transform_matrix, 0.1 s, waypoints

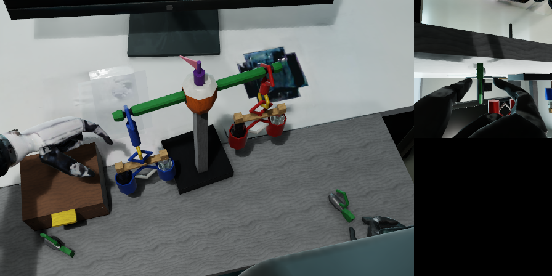R 308 -262 26, 80 32 -50, -37 93 0, 25, tips 3 88 173, 5 137 185, -7 91 119, -27 92 121, -46 95 119. L 493 201 142, -41 -60 -69, 82 -57 1, 58, tips 13 92 166, 16 172 169, 22 103 108, 41 105 108, 58 110 104. Camera 107 80 868, 47 -10 -88, -20 -98 0
right matrix: -0.466 -0.373 0.802 0.308 -0.184 0.928 0.325 -0.262 -0.866 0.004 -0.501 0.026; gripper: 0.025; thumb: 0.003 0.088 0.173; index: 0.005 0.137 0.185; middle: -0.007 0.091 0.119; ring: -0.027 0.092 0.121; little: -0.046 0.095 0.119
left matrix: 0.395 0.825 -0.405 0.493 0.567 -0.566 -0.599 0.201 -0.723 0.007 -0.691 0.142; gripper: 0.058; thumb: 0.013 0.092 0.166; index: 0.016 0.172 0.169; middle: 0.022 0.103 0.108; ring: 0.041 0.105 0.108; little: 0.058 0.110 0.104

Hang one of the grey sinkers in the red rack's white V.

right matrix: -0.467 -0.369 0.804 0.317 -0.182 0.929 0.321 -0.261 -0.866 0.003 -0.501 0.019; gripper: 0.024
left matrix: 0.432 0.808 -0.399 0.476 0.615 -0.588 -0.525 0.211 -0.659 -0.019 -0.752 0.145; gripper: 0.060; thumb: 0.013 0.093 0.165; index: 0.016 0.171 0.170
